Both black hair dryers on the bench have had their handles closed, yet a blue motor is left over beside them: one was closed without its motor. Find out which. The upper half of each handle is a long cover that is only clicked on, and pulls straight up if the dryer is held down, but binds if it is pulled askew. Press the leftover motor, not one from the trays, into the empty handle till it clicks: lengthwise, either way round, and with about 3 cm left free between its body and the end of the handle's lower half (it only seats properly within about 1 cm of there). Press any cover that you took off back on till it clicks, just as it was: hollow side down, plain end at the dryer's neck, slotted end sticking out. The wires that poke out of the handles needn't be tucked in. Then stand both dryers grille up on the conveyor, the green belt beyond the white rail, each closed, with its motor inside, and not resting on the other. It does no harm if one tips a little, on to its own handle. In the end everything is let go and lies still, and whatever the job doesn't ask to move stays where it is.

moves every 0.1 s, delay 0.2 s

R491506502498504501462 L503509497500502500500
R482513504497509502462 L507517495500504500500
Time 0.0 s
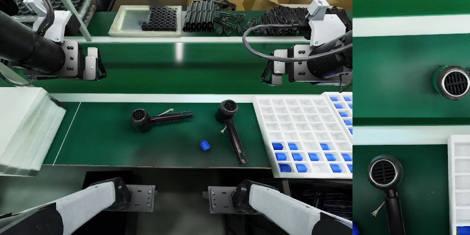C562 R567564313500589546600500499098 L444563317498588547600503498098

R467525507494517504482 L513531488501509500500
R459531510492526505500 L520537483502513499500
R454536511490533506500 L525545479502517499500
R454540514490538506500 L528550479502519498500
R453541514490541506500 L528551480501518498500
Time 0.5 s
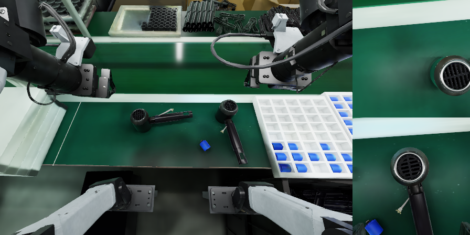C562 R553573315500593538600504491061 L447577314501589545600503491098

R452540514491542506500 L527548481501516498500
R451539515492542506500 L524541486502514498500
R449537516493542506500 L521537489502513499500
R447533518494540506500 L517530495502513499500
R446530519495539507500 L514525498501512498500
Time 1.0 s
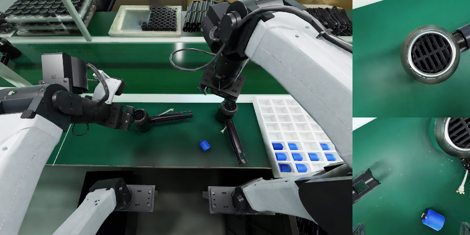C562 R531592319506598516587503451061 L456599307511589544596502471098

R448527517496535507500 L511516502501510498500
R450526514495532508500 L510512503501509498500
R456520512496528507500 L507506503501506499500
R461517510497524507500 L506502501501504499500
R469512508498519505500 L505499501501503499500
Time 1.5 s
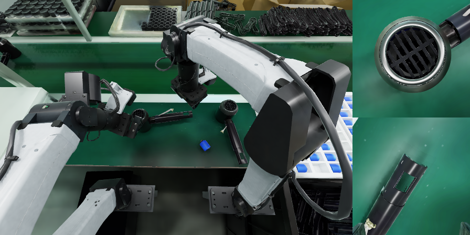C562 R511607324506600502561498421061 L460609306517589542592501461098

R474509507499515505500 L504499501501503499500
R482504506500510503500 L504499501
R488501504501506502500 L504499501
R492498504501503502500 L503499501
R493498503 L502500500
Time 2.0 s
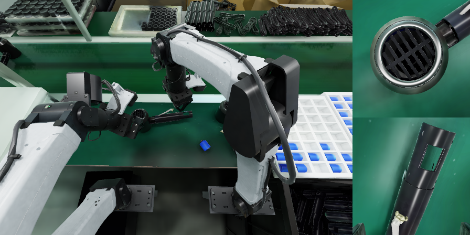C562 R503612325502600497544496410061 L460609306518589542591502459098

R494498503
R495499503
R496499502
R496500502
R497500501
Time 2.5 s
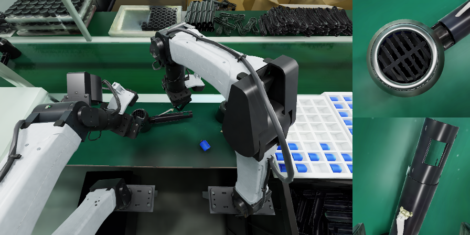C562 R501612326501600497542497409061 L461609307519589542590501457098

hold
hold
hold
L503506508
L505513516
L507525521498501500500
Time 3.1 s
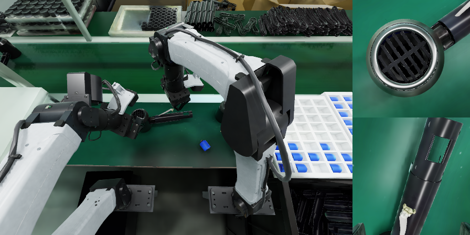C562 R501612326500600497542497409061 L461609307519588543590501457098

L506532521497500500500
L504529515497500500500
L502529507497498500500
L500530504498498500500
L499528500497498500500
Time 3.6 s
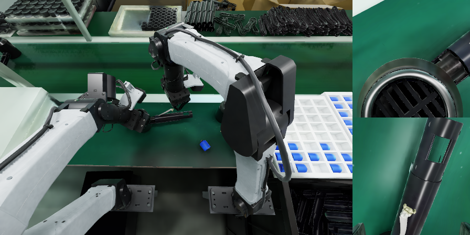C562 R501612326500600497542498409061 L464619316521587544588502453098

L498524497496498501500
L498513498498498501500
L498506499
L498503500499497501460
L498502500499497501460
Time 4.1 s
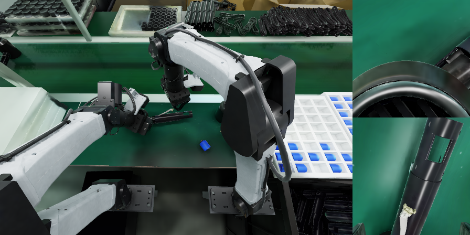C562 R501612326500600497542498409061 L465628317522588542588501453098

L497502500499497501460
L497502499498498500460
L497502499498498500460
L498502499499498500460
L500499497499492500490
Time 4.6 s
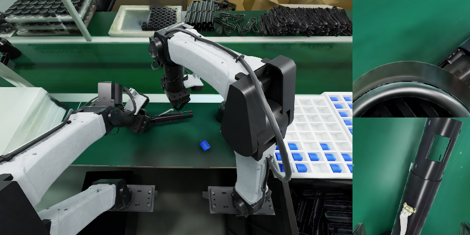C562 R501612326500600497542498409061 L465628317521588543588501453074

L502496493499487500490
L504496490499481500490
L506497488499478500490
R497506500 L504499490500478499490
R494513499 L502501492500479499490
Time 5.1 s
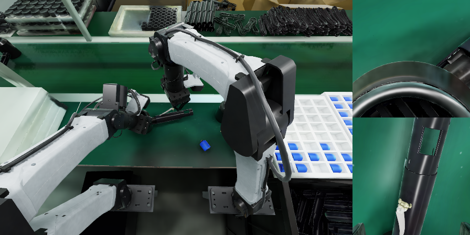C562 R501612326500600498542498409061 L466628315516588544593502463074

R491523496 L499504493499485499490
R491533492497501498500 L498506493498491499490
R494536489496501497500 L496511490496495500490
R496533489496501496500 L496515486494497501490
R500523490496502497500 L495520482492498502490
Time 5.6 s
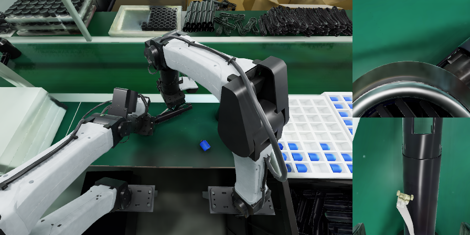C562 R495617327498600501544502410061 L468628313509588546598501480074

R502517492497502497500 L495523479490498502490
R504514493497502497500 L494526477489499503490
R504513493497501497500 L494528475488499503490
R505512493497501497500 L494527476488498503490
R506511494497501497500 L494528475487499503490
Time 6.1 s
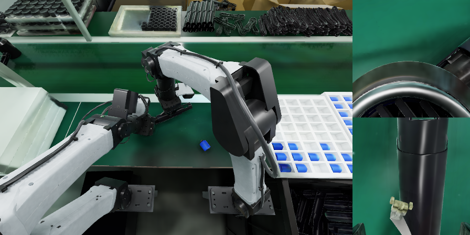C562 R493622326498600501543501410061 L468628313508588547598501481074

R506510494497501497500 L493531473486499503490
R506509494497501497500 L493533471485498503490
R506509494497501497500 L492535469484499503490
R505508495498501498500 L492535469484499503490
R504505497 L493534470485499503490
